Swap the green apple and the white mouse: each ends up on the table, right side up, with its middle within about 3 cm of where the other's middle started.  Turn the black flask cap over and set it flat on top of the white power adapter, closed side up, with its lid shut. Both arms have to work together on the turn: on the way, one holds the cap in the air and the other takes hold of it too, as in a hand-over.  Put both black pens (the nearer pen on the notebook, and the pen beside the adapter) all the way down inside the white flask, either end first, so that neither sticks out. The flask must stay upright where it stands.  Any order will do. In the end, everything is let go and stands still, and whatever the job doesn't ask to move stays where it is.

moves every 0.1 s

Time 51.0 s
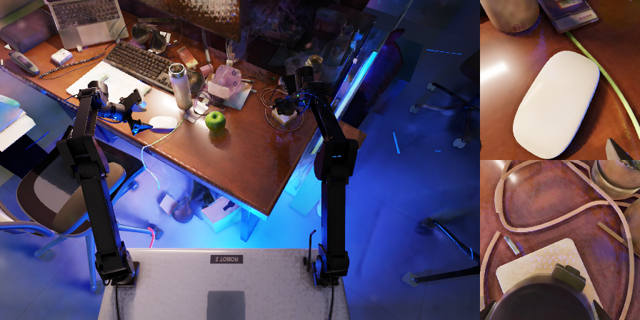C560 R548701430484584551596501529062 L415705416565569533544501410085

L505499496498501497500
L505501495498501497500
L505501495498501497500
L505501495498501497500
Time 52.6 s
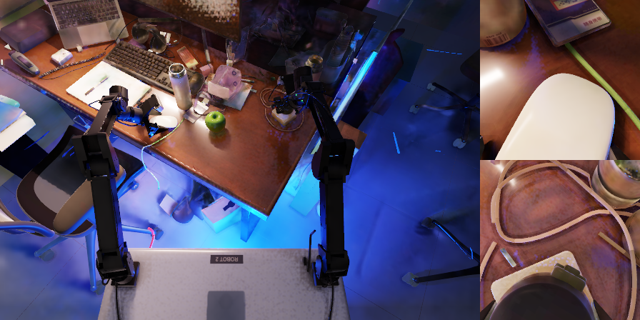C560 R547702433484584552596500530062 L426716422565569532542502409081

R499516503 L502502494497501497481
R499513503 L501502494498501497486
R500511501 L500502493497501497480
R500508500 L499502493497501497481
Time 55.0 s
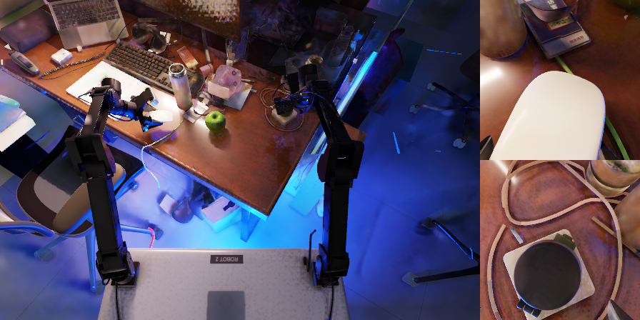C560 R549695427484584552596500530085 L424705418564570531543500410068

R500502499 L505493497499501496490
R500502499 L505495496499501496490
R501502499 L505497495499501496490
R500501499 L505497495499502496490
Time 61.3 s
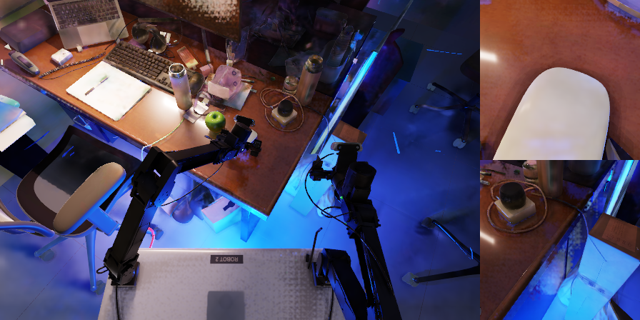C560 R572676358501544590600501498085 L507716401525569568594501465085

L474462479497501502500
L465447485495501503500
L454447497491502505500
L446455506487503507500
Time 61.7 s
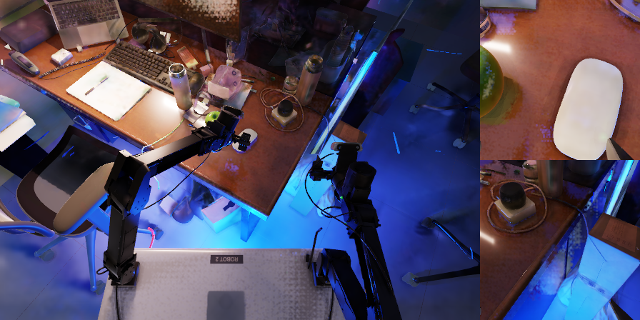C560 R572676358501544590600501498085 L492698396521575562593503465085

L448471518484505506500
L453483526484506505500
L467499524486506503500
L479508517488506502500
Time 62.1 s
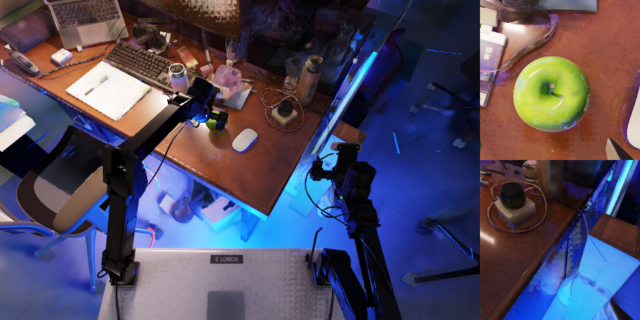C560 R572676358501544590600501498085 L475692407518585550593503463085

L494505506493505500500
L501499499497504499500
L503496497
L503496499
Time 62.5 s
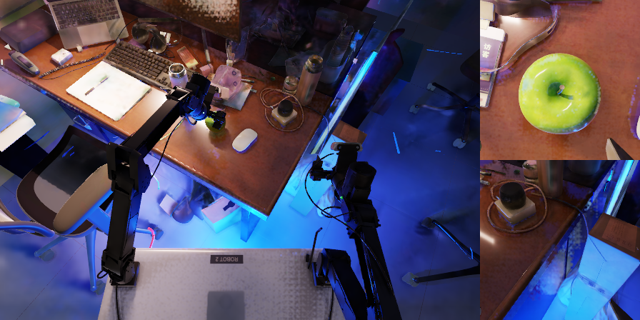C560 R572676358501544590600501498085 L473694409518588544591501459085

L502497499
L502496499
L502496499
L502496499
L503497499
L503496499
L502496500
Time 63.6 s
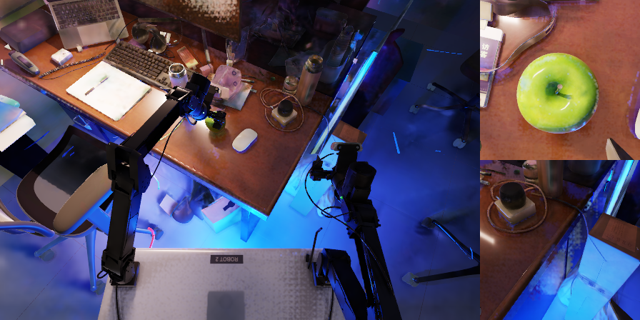C560 R572676358501544590600501498085 L474694408519588543591501458085

L501497500
L502497500
L501497500
L501497500
L501497500
L501497500
L501497500
L501497500
L501498499
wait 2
L505508504
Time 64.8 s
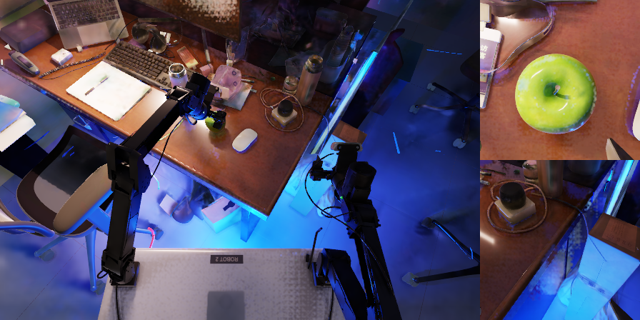C560 R572676358501544590600501498085 L474694408520588543591500458085

L509518509
L511525513
L511526512
L509520513
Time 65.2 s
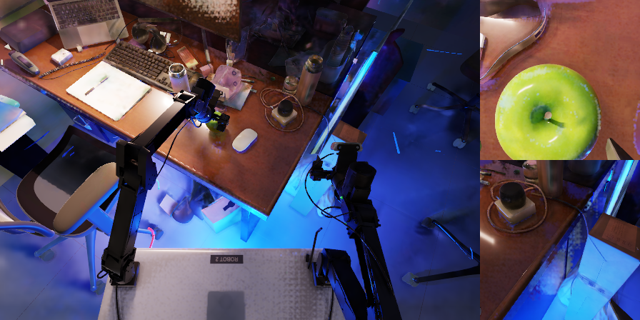C560 R572676358501544590600501498085 L477702412520588542590500457085

L507518513
L506518512
L506518511
L504511507
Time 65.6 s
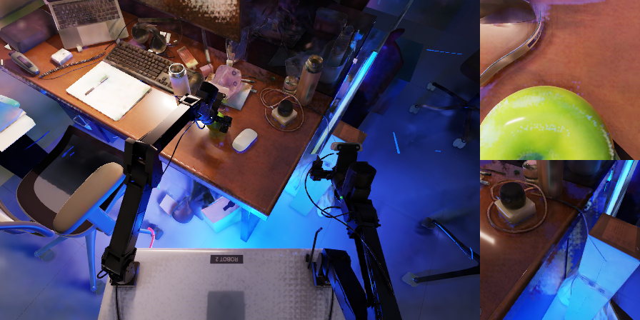C560 R572676358501544590600501498085 L479709416520588543590500457085

L502503504
L502499502502499499479
L502499502501499500479
L501499501501499500485
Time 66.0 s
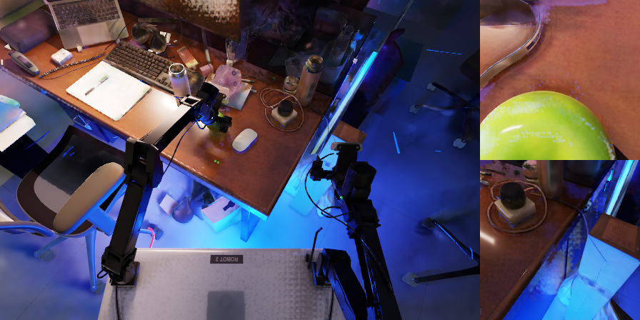C560 R572676358501544590600501498085 L479710416520588543590500457079

L501499501501499500485
L501499501501500500485
L500488498
L499476495
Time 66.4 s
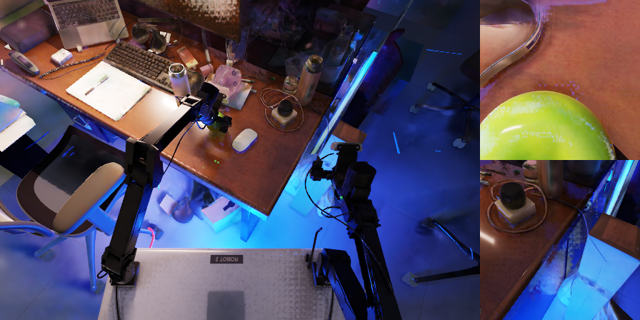C560 R572676358501544590600501498085 L479709416520588542590500457079

L498469494
L499465496
L500477498
L500489499
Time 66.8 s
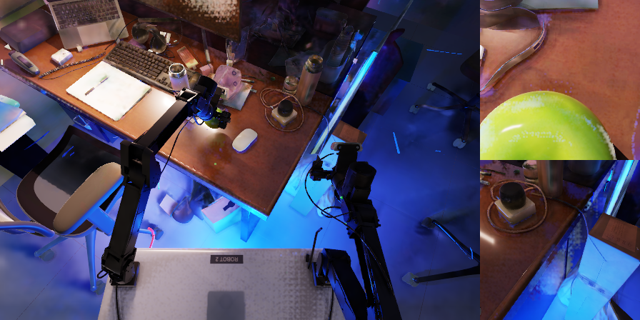C560 R572676358501544590600501498085 L478701414520588543590500457079

L501495501
L501494501
L501494501
L501495501
L501495501
L501495501
L501496501
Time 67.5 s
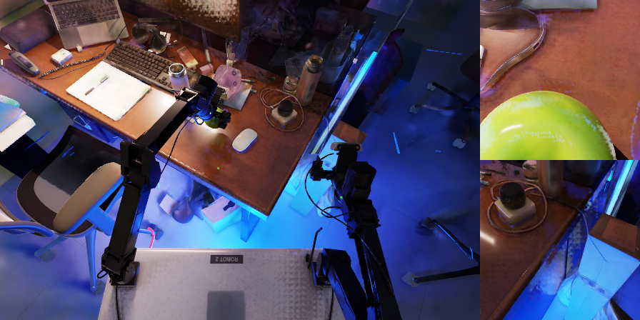C560 R572676358501544590600501498085 L478701414520588543590500457079

L500497501
L500498502
hold
L483498498500498500490
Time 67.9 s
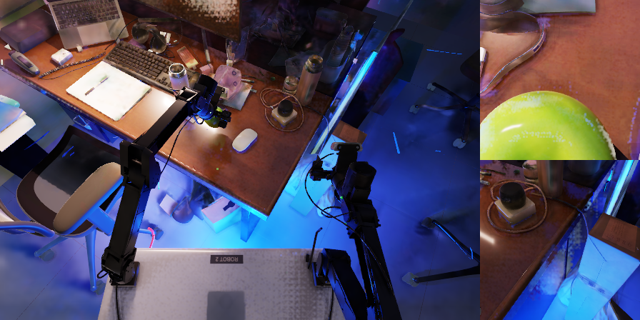C560 R572676358501544590600501498085 L478700413520588543590500457079

L466498494499496500490
L446496494500493500490
L434494498501492500490
L430498504501493500490
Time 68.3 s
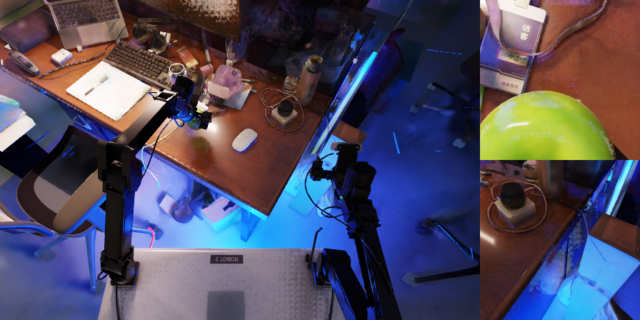C560 R572676358501544590600501498085 L457699411515589544594501466079

L430502508501494499490
L434508516501494499490
L437510523501494499490
L454518523502497499490
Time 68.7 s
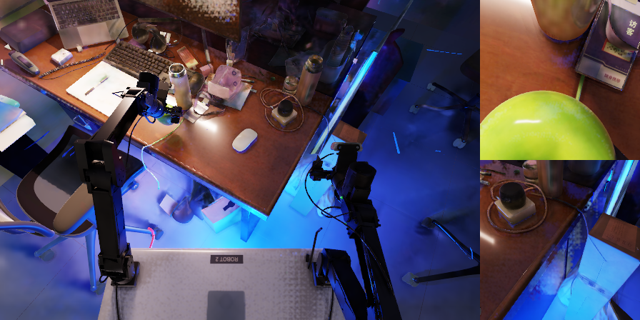C560 R572676358501544590600501498085 L434699416511588546597501475079

L469527518500499499490
L488528510
L498526505
L502515502
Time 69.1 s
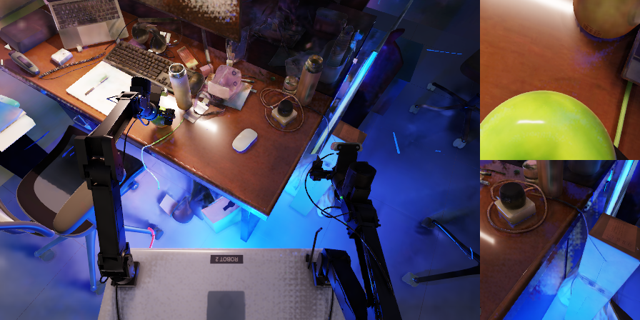C560 R572676358501544590600501498085 L425708420510588547597500477079

L502509501
L502505501500501499514
L502505501500501499509
L502505500500501499507
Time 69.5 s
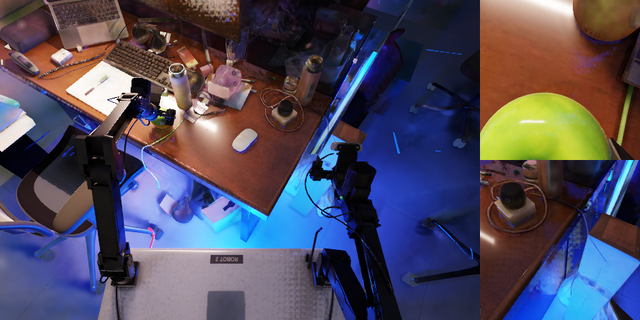C560 R572676358501544590600501498085 L425708421511587548597500477086

L501506499
L501506498
L501505498
L501506498
L501506498
L501505498
L501505498
L501505498
L501505498
L501505498
L501505498
L501504498
L501504498
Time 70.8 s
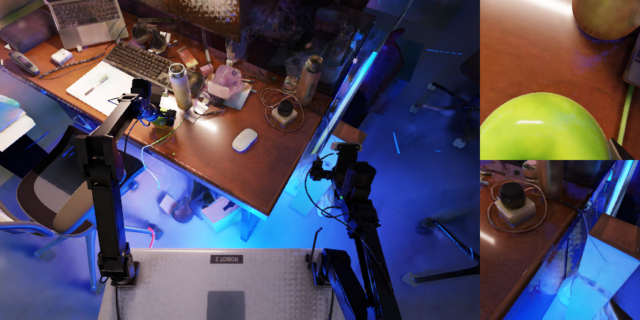C560 R572676358501544590600501498085 L425709421511587548597500477087

L501504499
L500504499
L500504499
L501504499
L501504499
L500504499
L500504499
L500504499
L500504499
L501504499
L501503499
L500503499
L500503499
L500503499
L500503499
L498490492
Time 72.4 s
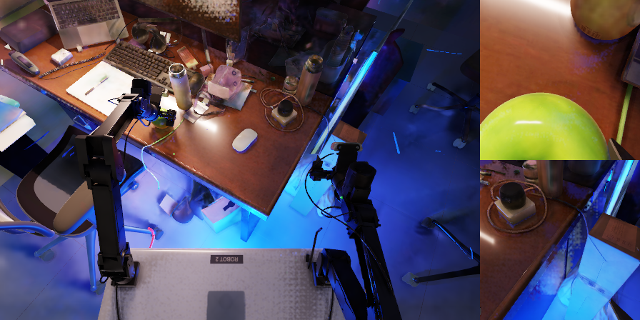C560 R572676358501544590600501498085 L426709420512587547597500477087

L496478484
L507461477499502500500
L518453475499503500500
L538461477498506500500
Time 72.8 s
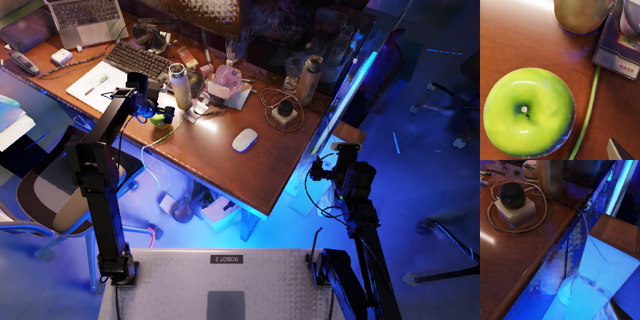C560 R572676358501544590600501498085 L430695413513587547596500473087

L553471481498507501500
L561482482497508501500
L560486482497508501500
L559493483498508501494
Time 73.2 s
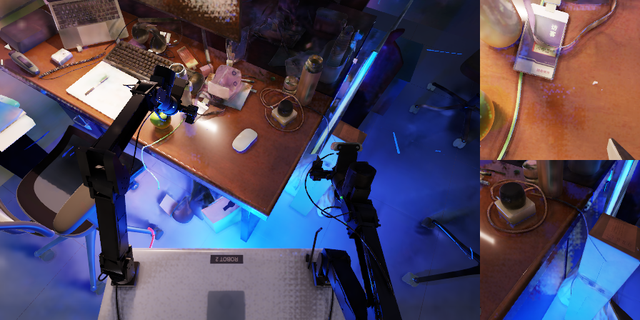C560 R572676358501544590600501498085 L454686407519588544592500461086

L559502484498508501494
L560512484497508502493
L560515485498508502500
L558521485499508501500
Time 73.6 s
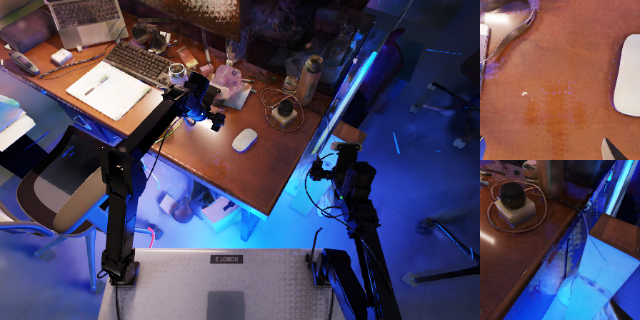C560 R572676358501544590600501498085 L478690401524589539586500449079

L556524486499507501500
L552527490500507501500
L549528491500506501500
L537522494501505500500
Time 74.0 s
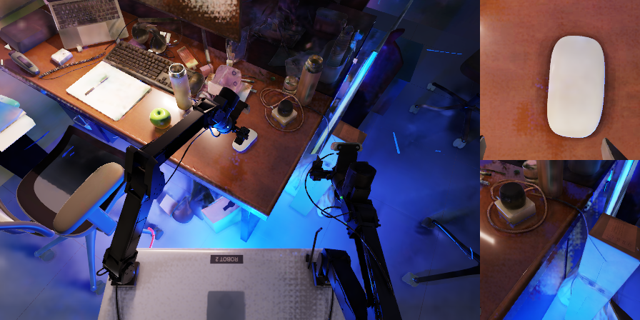C560 R572676358501544590600501498085 L496699396527590536580500440079

L526516496501503500500
L513507500
L503504502
L498501503
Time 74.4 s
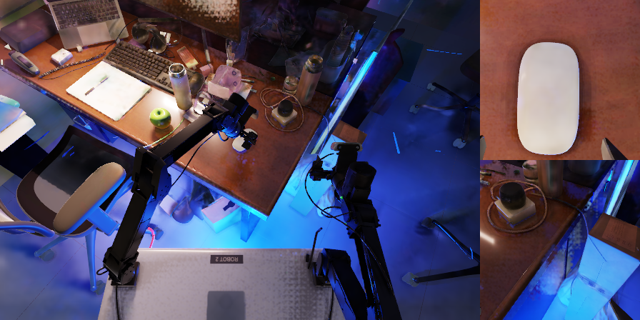C560 R572676358501544590600501498085 L504702395529589535578500437079

L498501503
L498501502
L498501502
L498501502
L498501502
L498501502
L499501501
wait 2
L505512506501501499500
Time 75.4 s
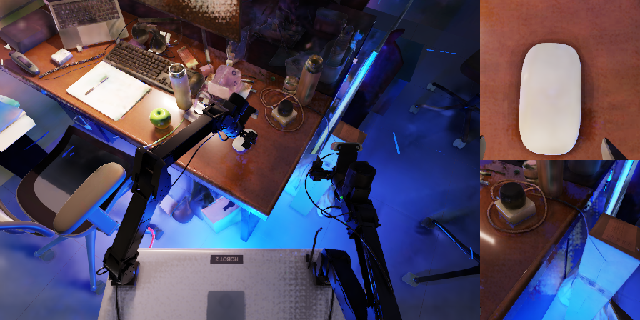C560 R572676358501544590600501498085 L504703395528589536578500438079

L510523512502502498500
L511530513
L510530511501502499500
L509524509
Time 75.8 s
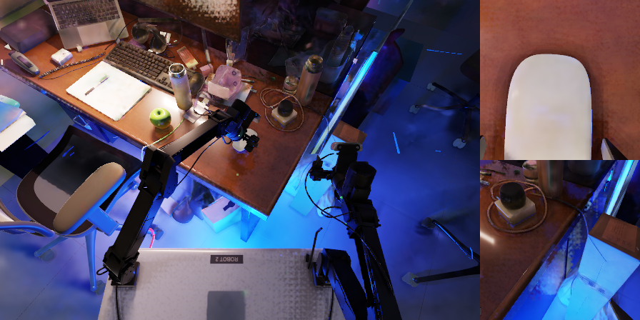C560 R572676358501544590600501498085 L507714400529588537578500437079

L509519508
L506510505
L503504502
L501504499500501500465
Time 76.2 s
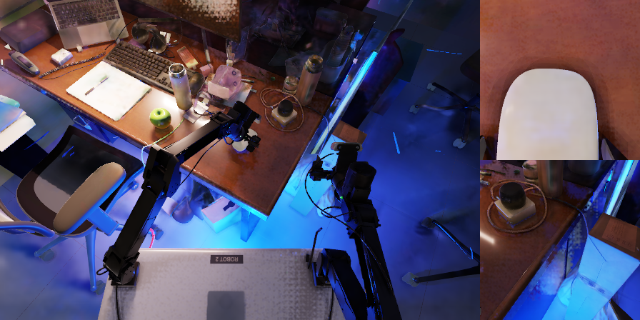C560 R572676358501544590600501498085 L508716402531587538578500437072

L500504499500501501465
L500504498499501501479
L499504498499500501486
L499504497499500501486
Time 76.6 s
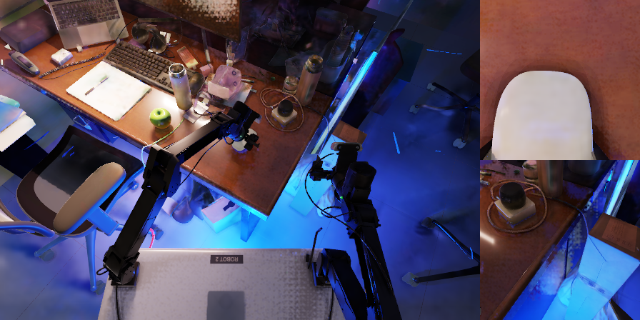C560 R572676358501544590600501498085 L509716402531587538578500437059

L499504497499500501486
L498492497
L498481495
L497474495
L499470497
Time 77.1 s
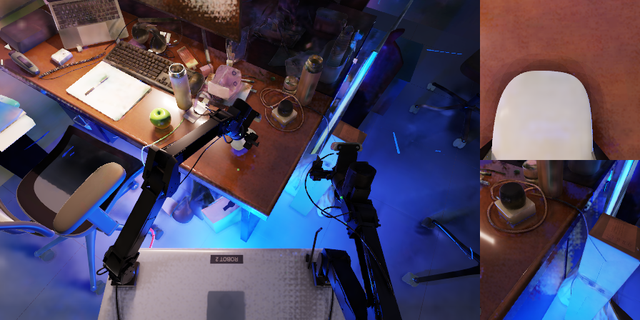C560 R572676358501544590600501498085 L507713401530588536578500437059

L500477498
L501487499
L501493499
L501494500
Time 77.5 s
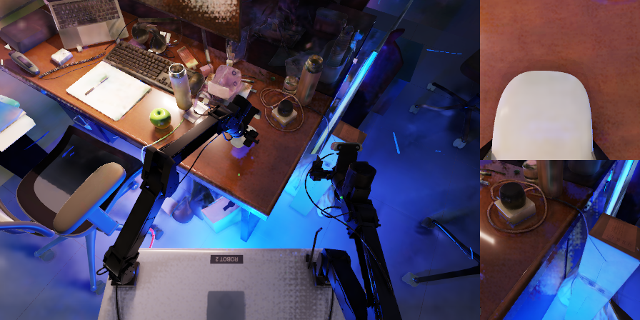C560 R572676358501544590600501498085 L507709401530588537578500437059

L501494500
L502494500
L502494500
L501494500
L501496499
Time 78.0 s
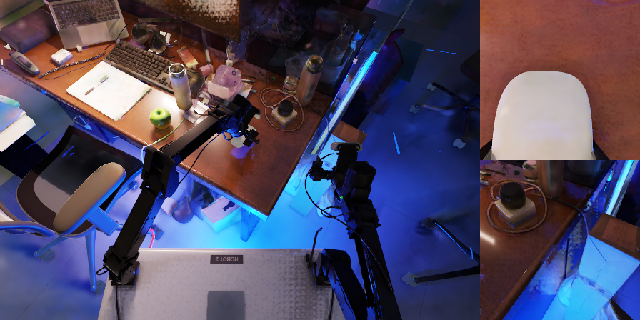C560 R572676358501544590600501498085 L507709401530588537578500437059

L501496499
L502495500
L502494500
L502494500
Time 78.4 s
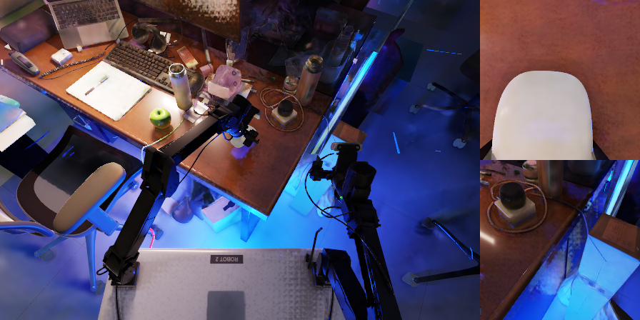C560 R572676358501544590600501498085 L507709400530588537578500437059

L502495500
L501495500
L501495500
L501495500
L502495500
L502495500
L501496500
L501496500
L502496500
L502496500
L502496500
L501495500
L489493506501499500490
L477492513500496500490
L461492522500493500490
L449494528500492500490
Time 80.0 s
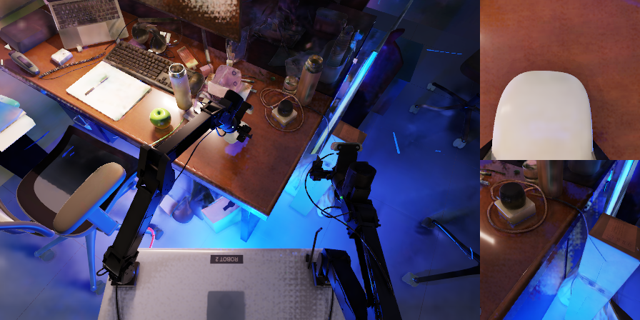C560 R572676358501544590600501498085 L498708406527588538582500442059

L448501528501493500490
L452507526501494499490
L468515519501496499490
L484518511
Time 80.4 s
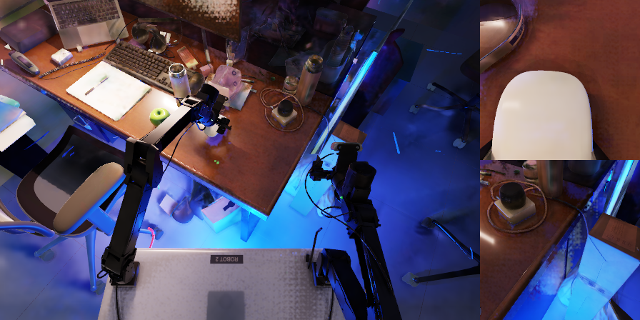C560 R572676358501544590600501498085 L480712415522588541587501451059

L498518504
L502518502
L502511502
L501506501
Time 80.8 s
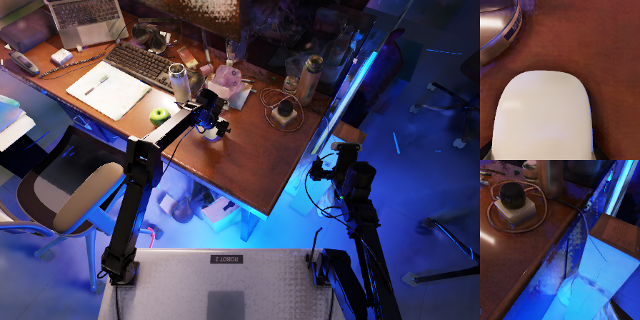C560 R572676358501544590600501498085 L480716416524588542587501450059

L501503500500500499518
L501503499500500499518
L500503499499501500513
L500503497
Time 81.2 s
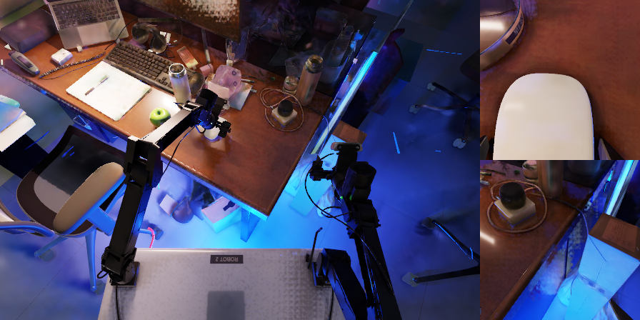C560 R572676358501544590600501498085 L480716416524587543587501450075

L500503497
L500504498
L500504498
L500504498
